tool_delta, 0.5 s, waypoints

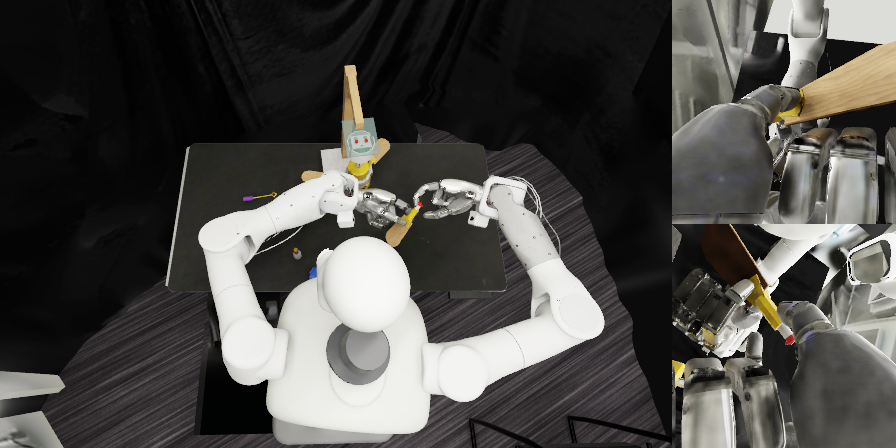R 234 887 369, -82 19 -54, 51 -21 -84, 29, tips -42 -81 200, -38 -117 199, -17 -80 100, 3 -81 93, 21 -87 83. L 198 908 341, 60 -22 -77, 69 63 36, 5, tips -29 96 191, -30 108 193, -13 80 100, 8 81 93, 26 87 83. Camera 1275, 1 94 35, 100 -1 0

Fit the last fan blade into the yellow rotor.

R501501491500500500503i500501500 L500500500500500500495t500500500r500500500
